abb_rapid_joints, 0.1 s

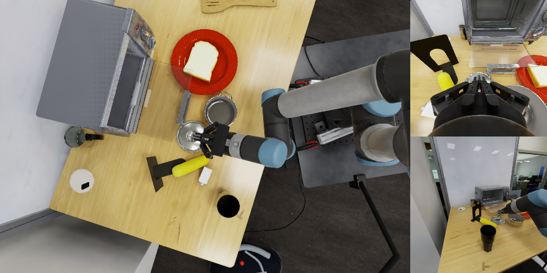R joints -185 -68 131 -202 -104 13, 585 28 99, 71 -30 -64, -40 -92 -1, 1. Camera 569 70 921, -1 -5 -100, -99 15 0
MoveAbsJ [-184.5,-68.5,131.3,-201.6,-104.1,12.6], vmax, fine, tool0;
g_MoveTo 1.3;

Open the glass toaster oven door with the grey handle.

MoveAbsJ [-184.0,-63.0,130.2,-208.9,-104.6,11.2], vmax, fine, tool0;
g_MoveTo 0.2;
